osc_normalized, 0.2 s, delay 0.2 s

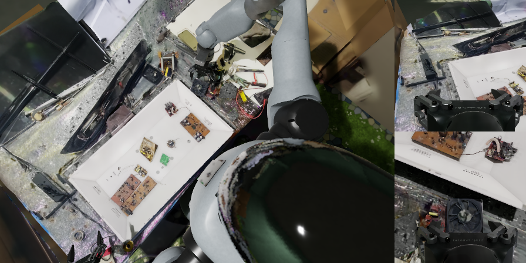R 402 -363 51, -7 25 -96, 96 29 0, 94. L 292 459 223, 74 -31 -60, -38 -93 1, 102. Camera 101 35 1076, 14 -17 -97, -78 -63 0

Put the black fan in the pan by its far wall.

[-0.003, 0.011, -0.037, 0.000, 0.000, 0.000, -0.87, 0.000, 0.000, 0.000, 0.000, 0.000, 0.000, -1.00]
